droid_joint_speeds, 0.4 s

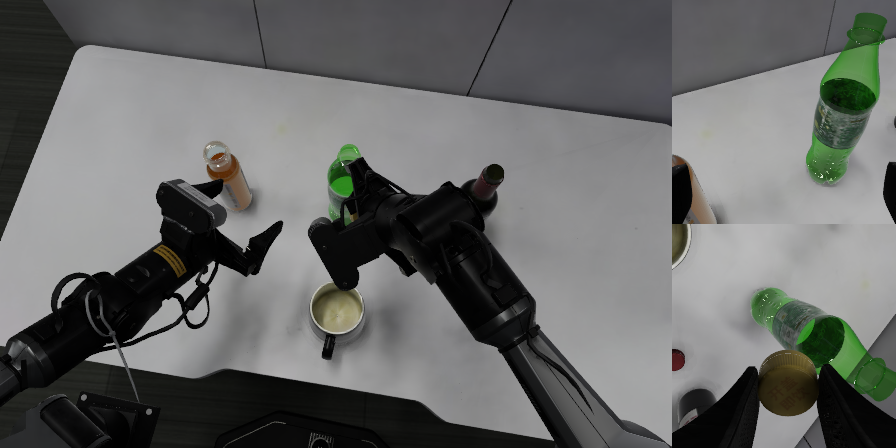R joints 43 101 -95 -2 64 -89, 327 -20 257, 34 29 -90, 68 59 44, 30. L joints -29 70 -32 -2 -7 0, 322 142 218, 78 -41 -47, -44 -90 4, 99. Camera 99 -23 864, 33 6 -94, 17 -98 0

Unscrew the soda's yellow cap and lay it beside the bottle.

[0.24, 0.83, -0.42, -0.02, -0.01, -0.10, 1.00, 0.42, -0.80, -0.33, 0.11, 1.58, -0.10, 0.00]
